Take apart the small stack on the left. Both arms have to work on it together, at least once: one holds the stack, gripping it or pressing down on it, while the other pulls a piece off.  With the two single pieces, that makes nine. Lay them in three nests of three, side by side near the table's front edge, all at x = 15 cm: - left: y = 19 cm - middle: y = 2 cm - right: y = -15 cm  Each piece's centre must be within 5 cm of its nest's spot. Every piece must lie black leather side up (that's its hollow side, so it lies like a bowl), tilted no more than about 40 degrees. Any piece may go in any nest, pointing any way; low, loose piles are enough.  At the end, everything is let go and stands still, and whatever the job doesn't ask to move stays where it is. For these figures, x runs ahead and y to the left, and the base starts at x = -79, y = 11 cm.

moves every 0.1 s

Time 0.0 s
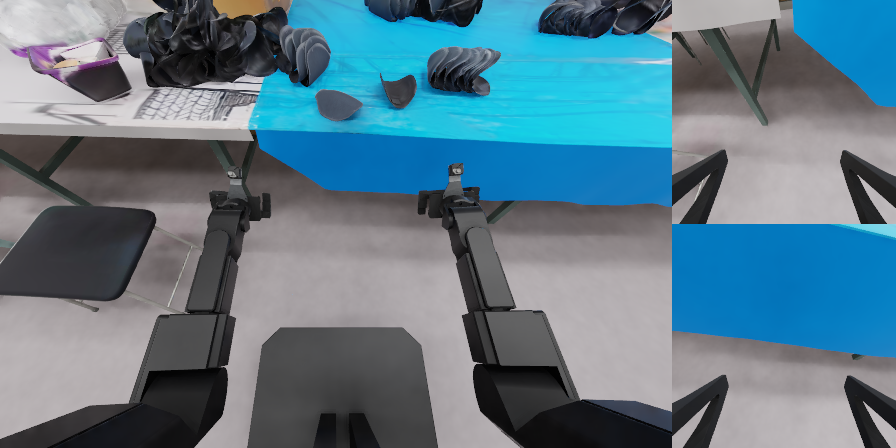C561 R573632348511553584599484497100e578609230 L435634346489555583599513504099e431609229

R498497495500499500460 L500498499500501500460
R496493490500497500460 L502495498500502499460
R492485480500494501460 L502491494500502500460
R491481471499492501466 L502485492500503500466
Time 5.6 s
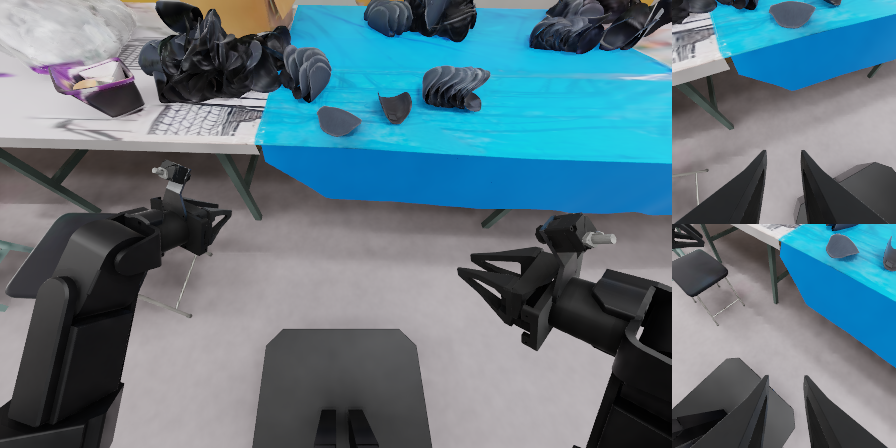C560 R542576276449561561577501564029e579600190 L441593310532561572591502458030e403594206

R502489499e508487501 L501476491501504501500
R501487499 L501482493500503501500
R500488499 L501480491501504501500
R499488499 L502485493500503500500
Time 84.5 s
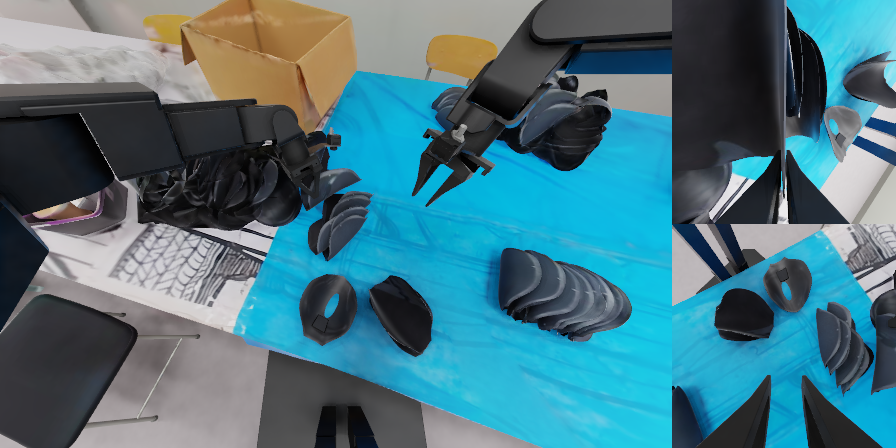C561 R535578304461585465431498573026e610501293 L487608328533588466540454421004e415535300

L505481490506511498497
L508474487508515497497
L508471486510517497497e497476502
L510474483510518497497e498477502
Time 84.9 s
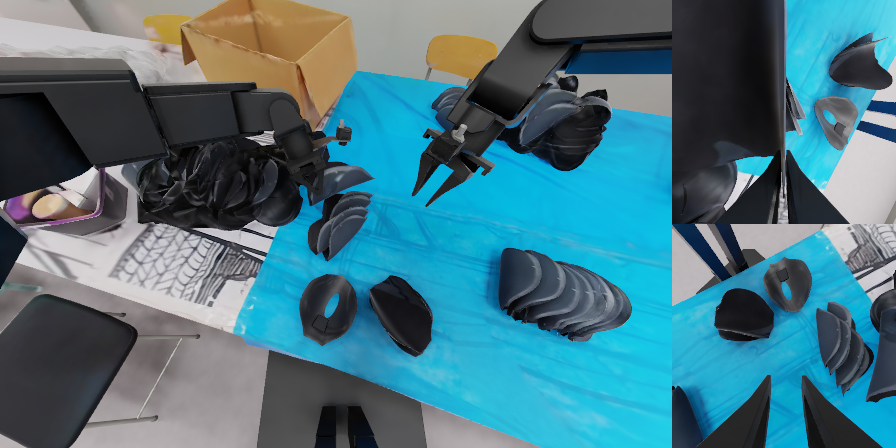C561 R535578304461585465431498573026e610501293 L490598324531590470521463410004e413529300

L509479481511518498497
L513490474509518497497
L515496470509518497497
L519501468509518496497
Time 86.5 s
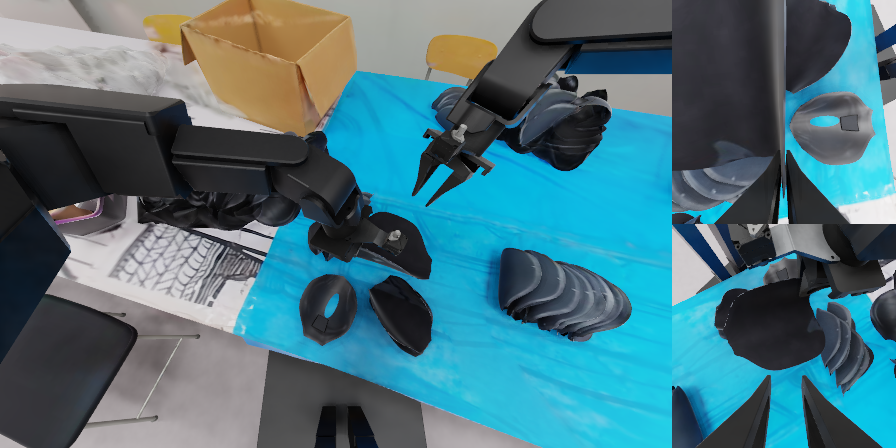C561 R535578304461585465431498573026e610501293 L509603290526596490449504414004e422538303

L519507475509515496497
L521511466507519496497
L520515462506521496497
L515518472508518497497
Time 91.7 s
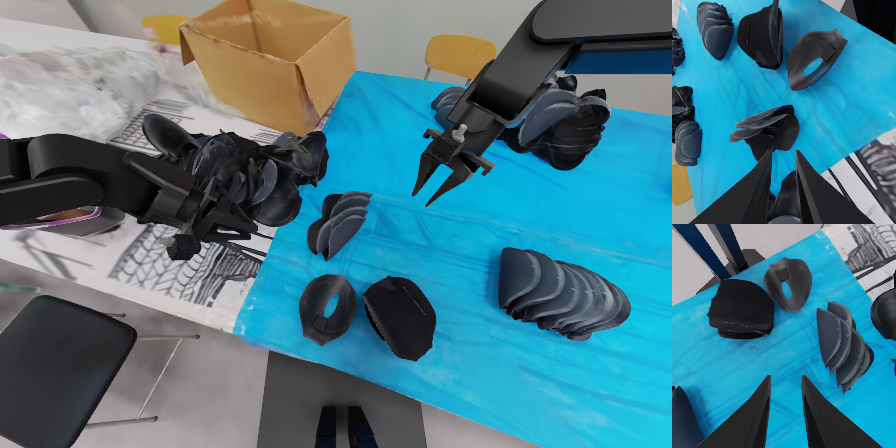C561 R535578304461585465431498573026e610501293 L462592295570571494434561456020e373521258

L496504504
L496504503
L496504503
L496504503
L497502503
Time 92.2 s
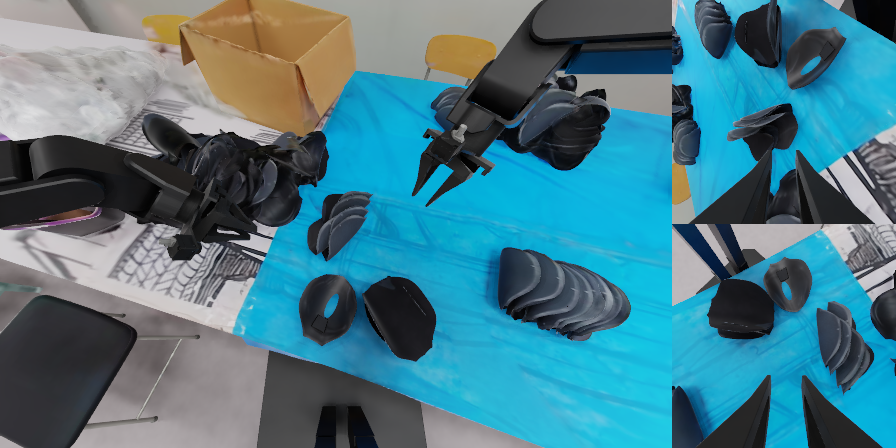C561 R535578304461585465431498573026e610501293 L461593295570572494434561456020e373522258

L499500502
hold
hold
hold
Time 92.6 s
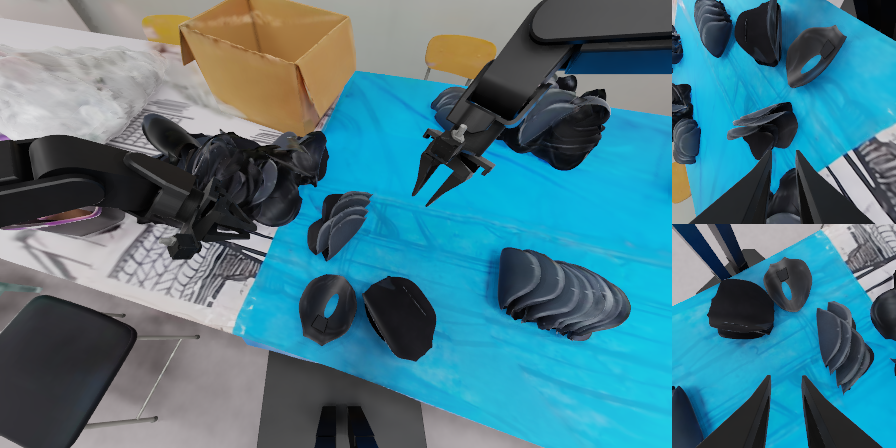C561 R535578304461585465431498573026e609500294 L461593296570572494434561456020e373522258

R496501504500500498512
R491502508501500497512
R481506517503501493506
R476509524504502490500
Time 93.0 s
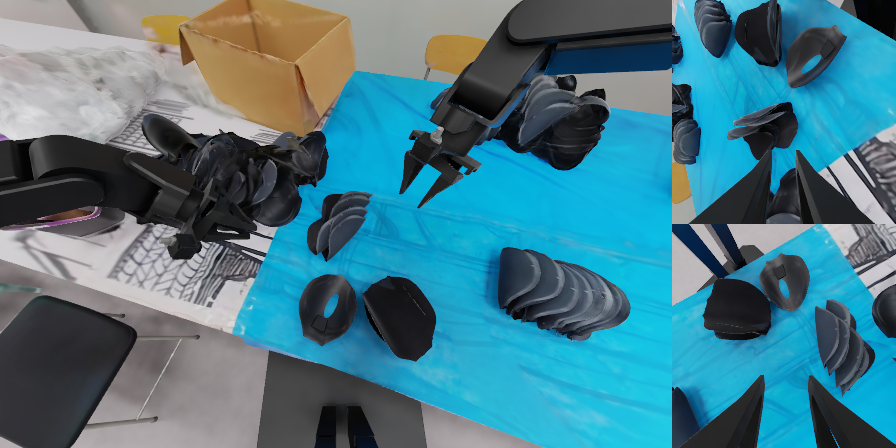C561 R530580307466588466432501573037e602499298 L461593296570572494434561456020e373522258

R475513527504501489500
R476515527503502490500
R478516528503503490500
R478518528504503490500e459510517
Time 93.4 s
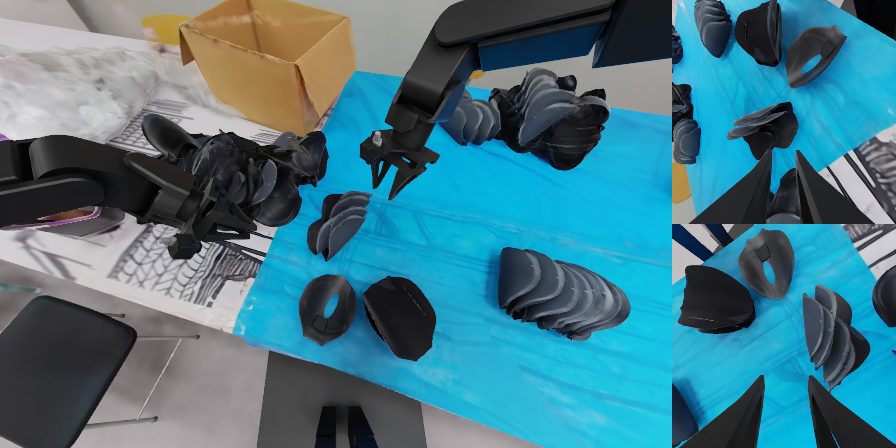C561 R521586316479593471433508574037e584498306 L461593296570572494434561456020e373522258

R477519527504502489500e460516515
R474522523502503491500
R481514515502502496500
R485514516502502494500
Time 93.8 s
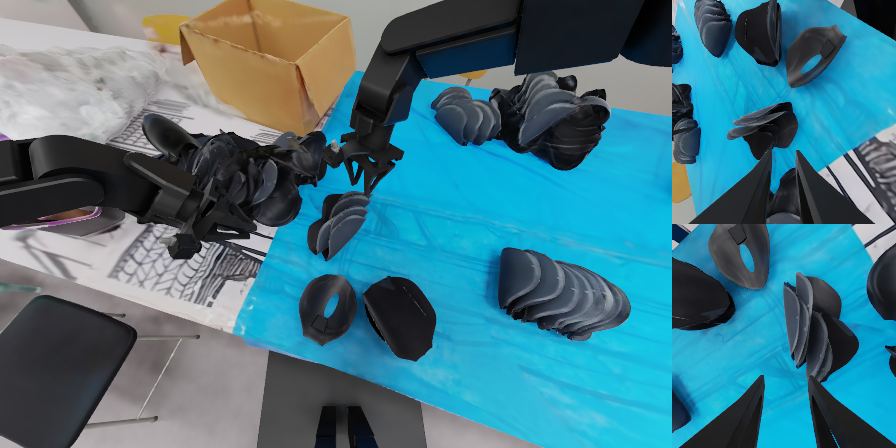C561 R512593322489596474436512576037e568503311 L461593296570572495434561455020e373522258

R488519519502503491500e470519507
R481523520503502490500e463525507
R481517510500502496500
R487511511502502496500
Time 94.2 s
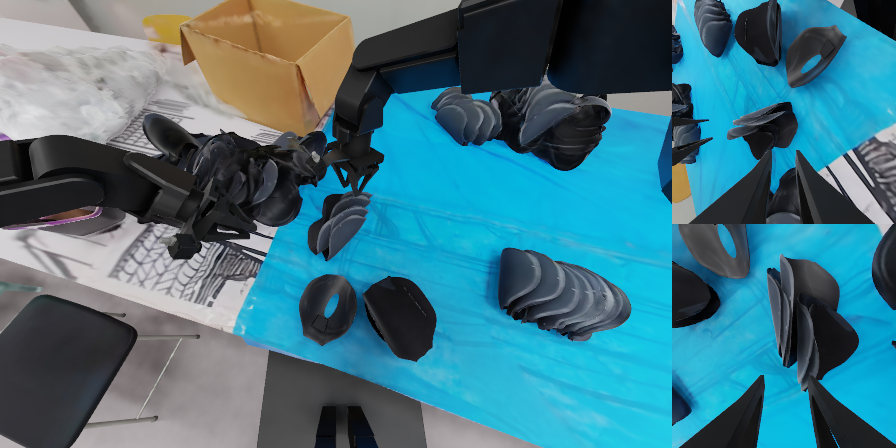C561 R508600327499597477439518577037e558510313 L461593296570572494434561456020e373522258

R490509513503503495500
R491510510502502495500e484516501
R492510508501501496500e490519501
R490510504499502500500
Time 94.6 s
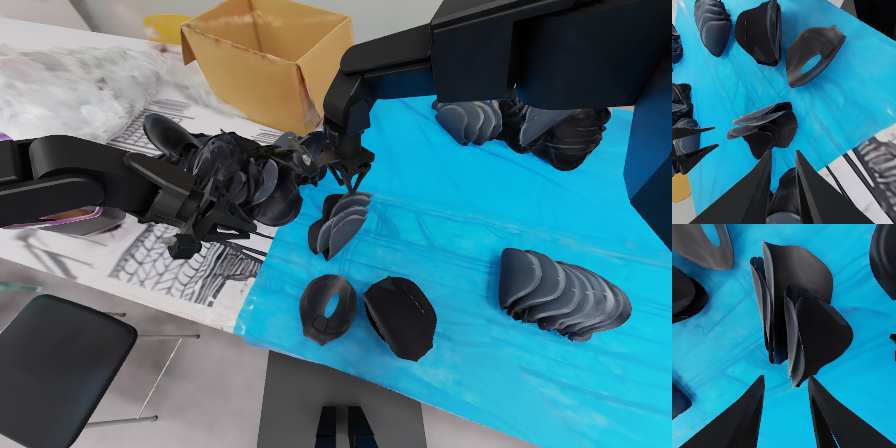C561 R506603330506598479441520578037e553513313 L461593296570572494434561456020e373522258

R492505505
R492502505501501499500
R494505505501501497500
R493507504501501497500e492514500
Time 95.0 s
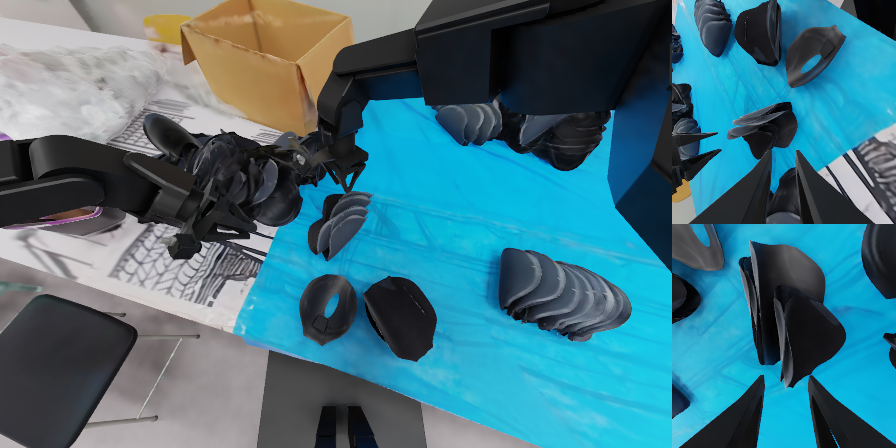C561 R504605333509598482442520579037e549515313 L461593296570572494434561456020e373522258

R495508502e495516500
R494506498498502502500
R498500502
R497498502
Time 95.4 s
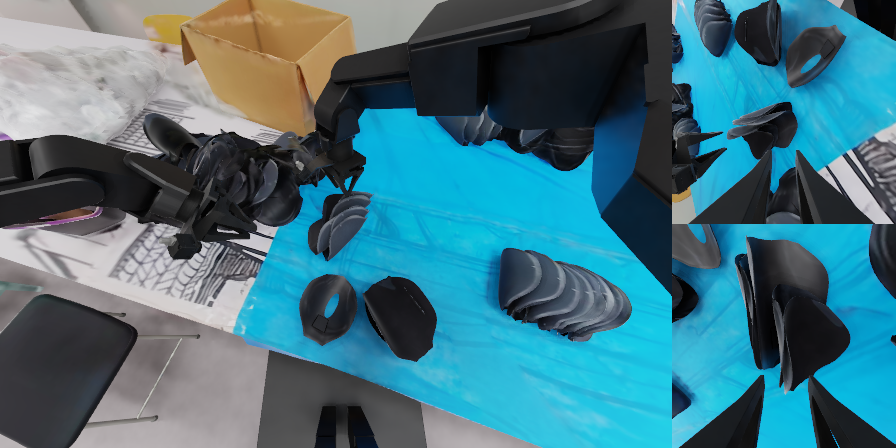C561 R504607332510598481443522579037e549519313 L461593296570572494434561456020e373522258

R497498502
R497498502
R497498501
R498499501
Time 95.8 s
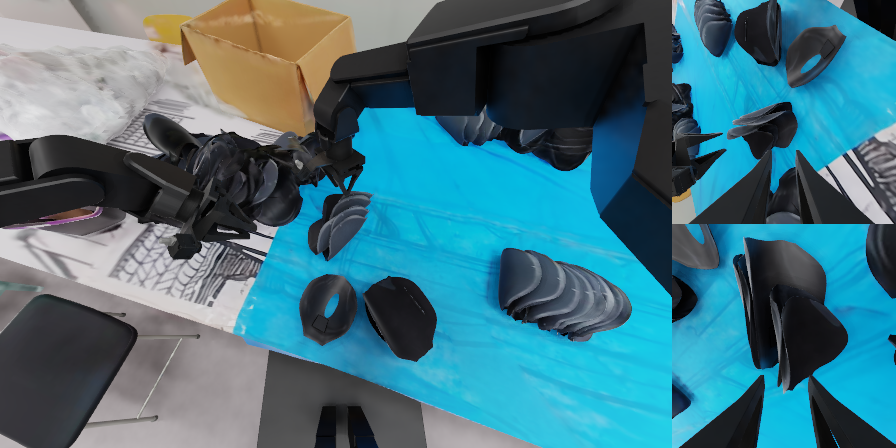C561 R503607332510598481443521579037e548519313 L461593296570572494434561456020e373522258

hold
hold
hold
hold
R499501499500499498500
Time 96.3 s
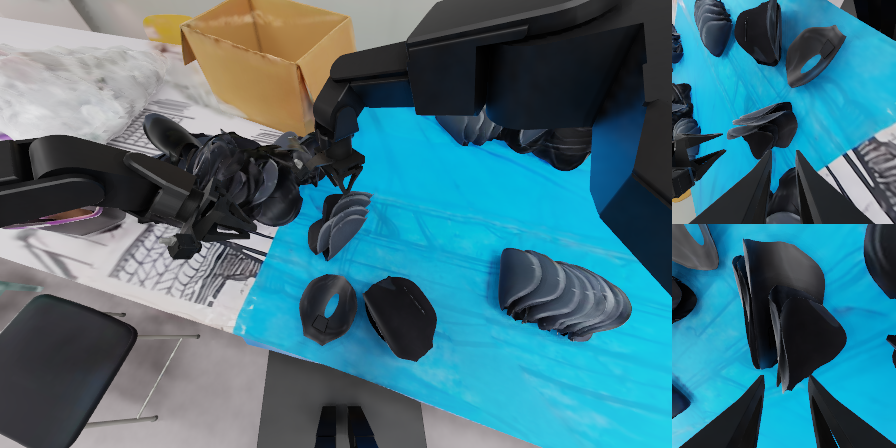C561 R503607333510598481443521580037e548519313 L461593296570572494434561456020e373522258

R499504498501499496500
R497510496501498494500
R501515495501496491500
R502520493501497491500e490521498
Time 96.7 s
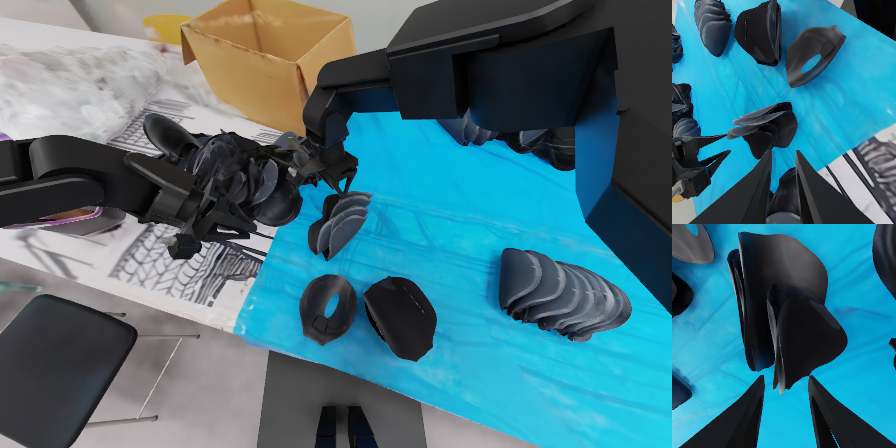C561 R502610332520597485442524578037e542520312 L461593296570572495434561456020e373522258

R503524491500498493500e496527498
R501524489
R505517496500500499500
R503510499
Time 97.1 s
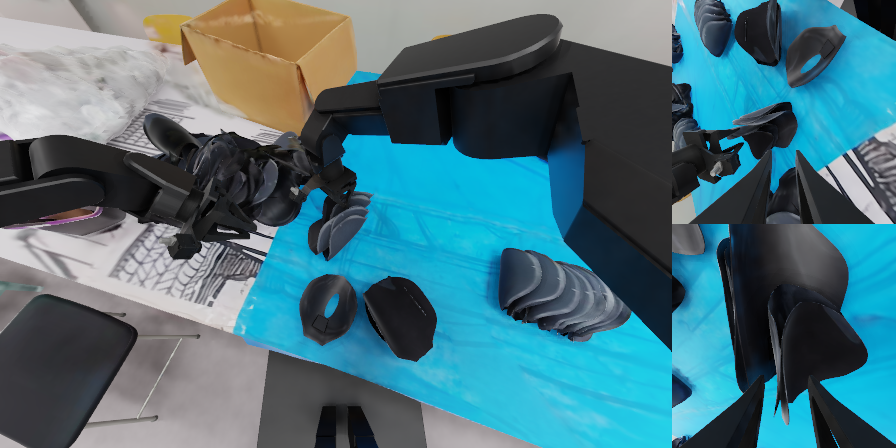C561 R503617330525596485442527577037e541528311 L461593296570572494434561456020e373522258

R503507498
R503507497
R503506498e505510499
R505503497499501500488e510508500
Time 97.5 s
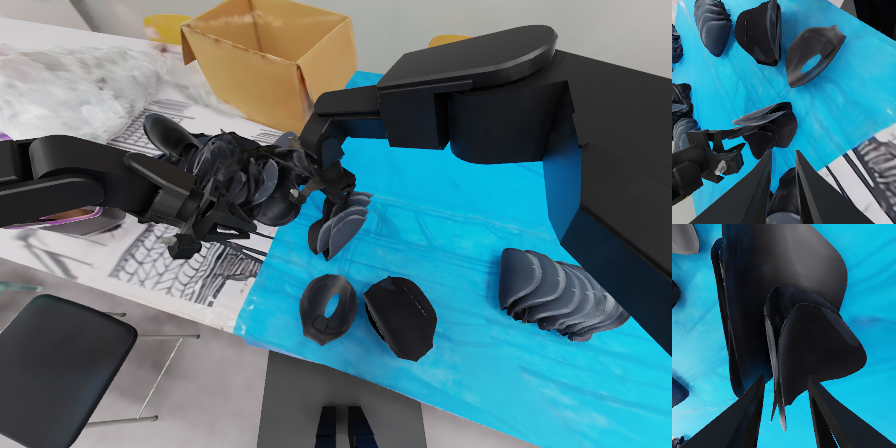C561 R502618330525596486441526576037e542530311 L461593296570572494434561456020e373522258

R506502493498501500488
R508501495499501500470
R508501497500500500476
R508501498499500499491
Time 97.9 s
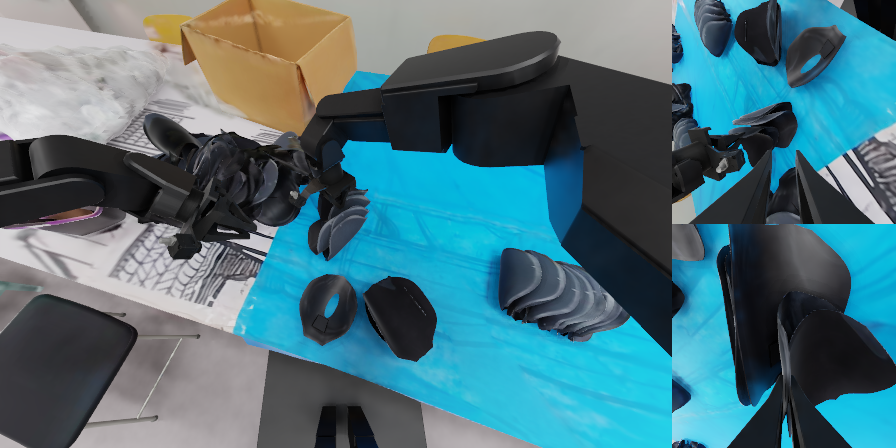C561 R502619328524596485442527577005e543531311 L461593296570572494434561456020e373522258

R506501498
R506501499
R505501499
R504499502
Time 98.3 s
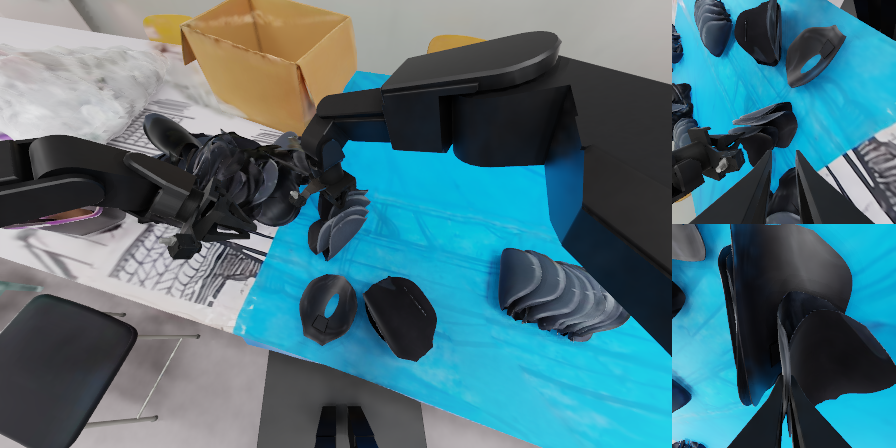C561 R503619328524596484442527577005e543531311 L461593296570572494434561456020e373522258

R502498503
R499494507
R495490511
R493481515
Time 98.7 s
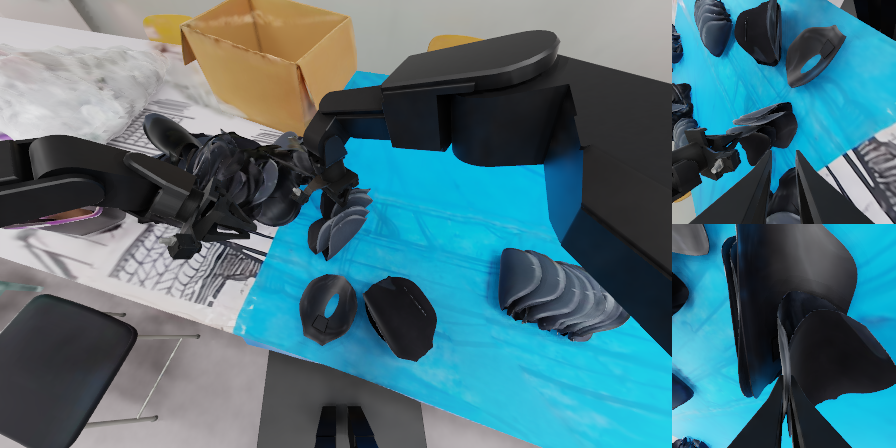C561 R503617329524595482442529576005e543529311 L461593296570572494434561456020e373522258

R489471514
R492468513503499500496
R496470511503499499496
R497477504
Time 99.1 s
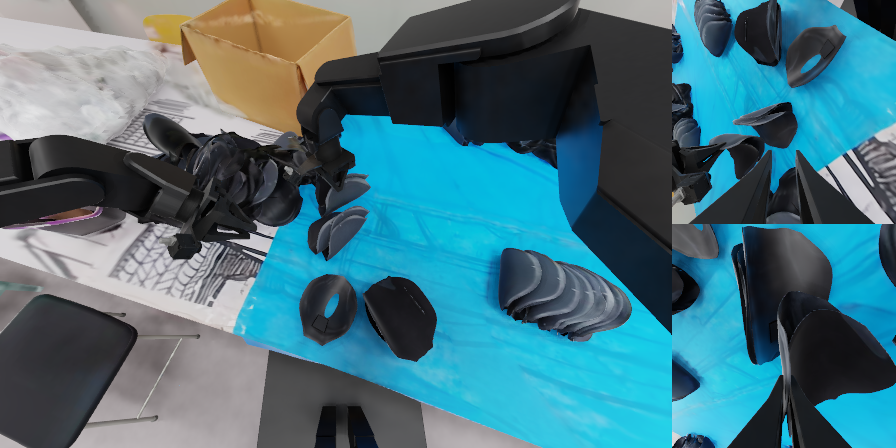C561 R501606333523596483443528578005e540522312 L461593296570572494434561456020e373522258

R498483501e503490501
R497491498e504497501
R494497496
R499499498
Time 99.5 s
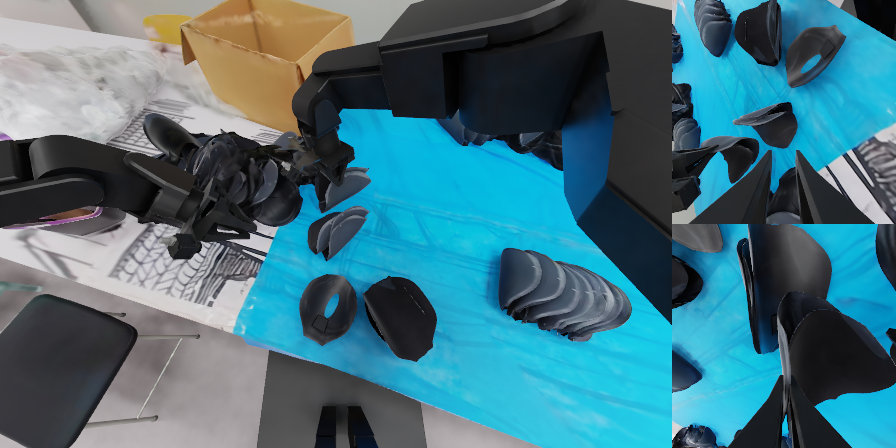C561 R501603334526596485442527577005e540520312 L461593296570572494434561456020e373522258

R499499498
hold
hold
hold
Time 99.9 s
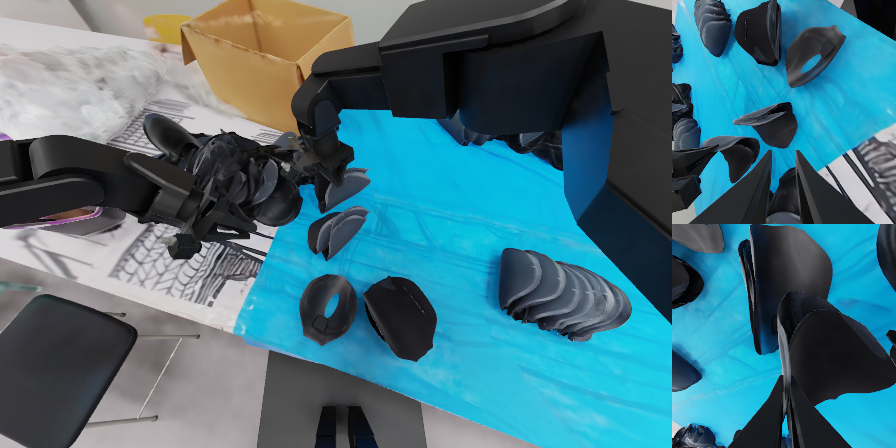C561 R501603333525596485442528576005e541519312 L461593296570572494434561456020e373522258

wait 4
R500493498501500502496
R500488495502499503496
R502473491505497505496
R500461489508495507496
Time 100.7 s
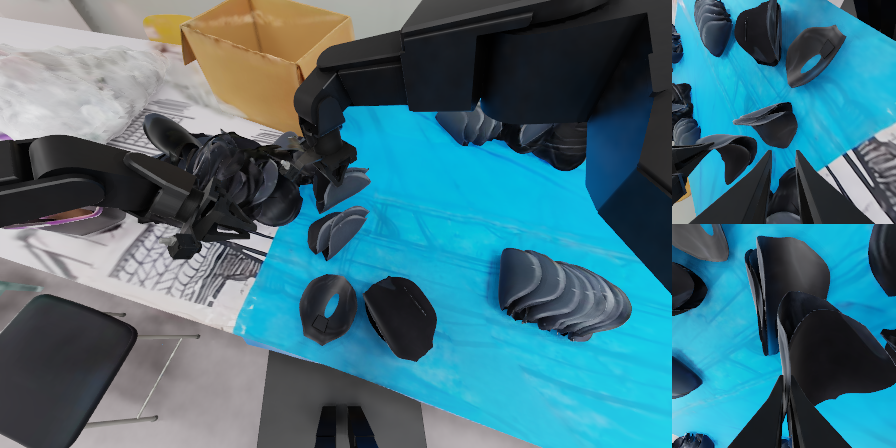C561 R501600331521597487442523578005e547517313 L461593296570572495434561456020e373522258

R501453479509493510496
R500454471510492511496
R501469461508491510496
R500483459508491510496
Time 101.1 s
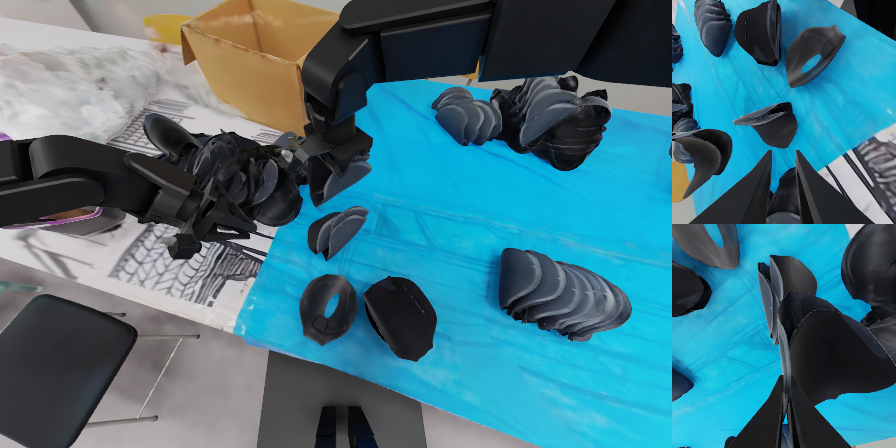C561 R501583322505600504435500576005e566506312 L461593296570572495434561456020e373522258

R500493466505493507496
R501503465502494506496e516502498
R500511464504495506496e513509499
R504514458504494505496
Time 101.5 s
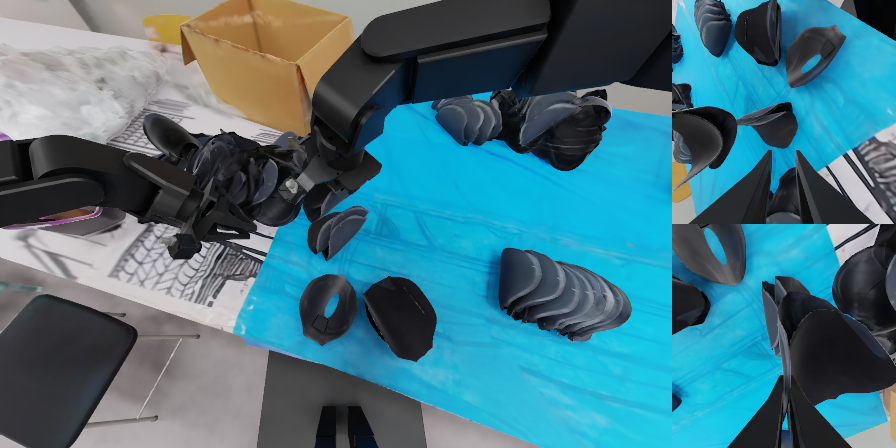C561 R501583310494599513432487572005e574507311 L461593296570572495434561456020e373522258

R505513468501495502496
R503512469501496503496
R502512471505497505496
R505516458503495506496
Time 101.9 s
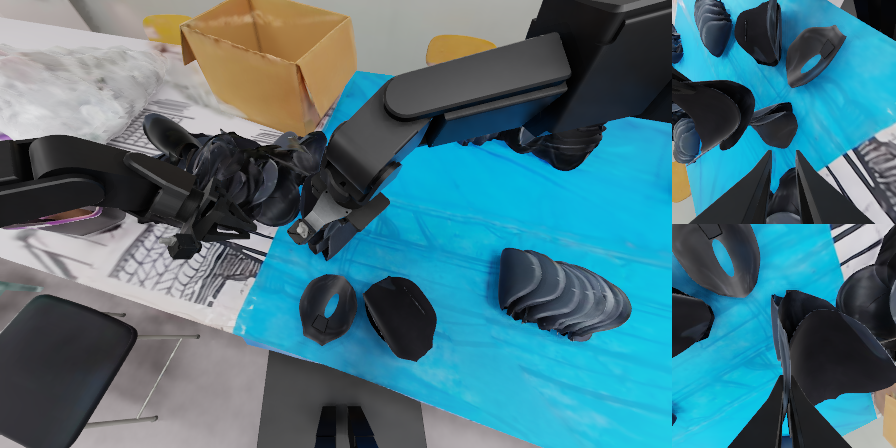C561 R502588300487597519430478568005e578514310 L461593296570572495434561456020e373522258

R503513466501496504496
R503511468501496503496e499512500
R502513470505497505496e498515500
R505516459504494504496
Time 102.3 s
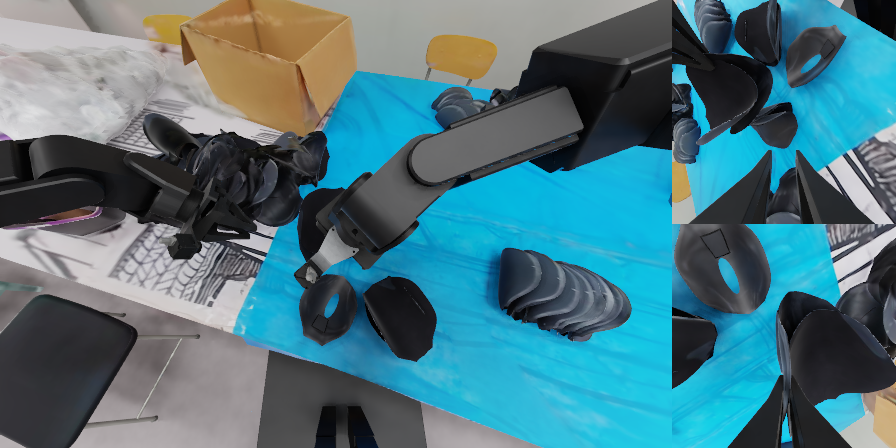C561 R502591291480595525431468565005e579521310 L461593296570572495434561456020e373522258

R505514464499495502496
R504515468500496504496
R503516474506497507496
R506523460503496505496e498540493
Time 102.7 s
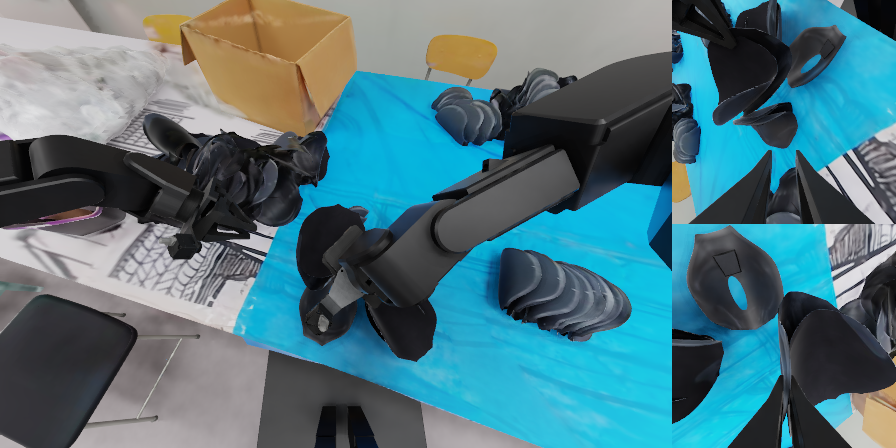C561 R502597281471590531431457559005e579532309 L461593296570572495434561456020e373522258

R506527458502495506496e499545489
R503527465505493507496
R505527469503496505496
R506531473501497504496e517548473
